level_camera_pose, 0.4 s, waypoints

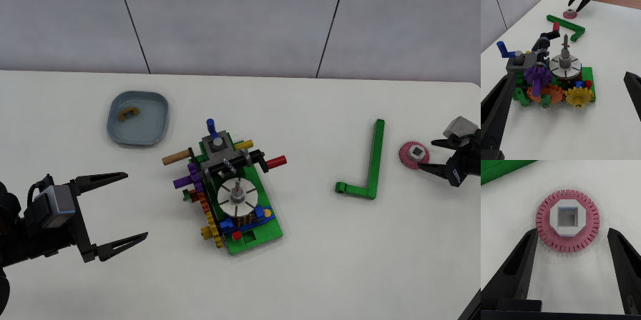R 404 859 361, -56 71 44, 62 0 78, 62. L -167 631 181, 89 22 39, 39 1 -92, 97. Camera 894, 0 93 38, 100 0 0
R601715340444571544562500578062 L458658295589522539539501408097

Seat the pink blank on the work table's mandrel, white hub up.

R598718342444571543561501579062 L458658295590522539539501408097
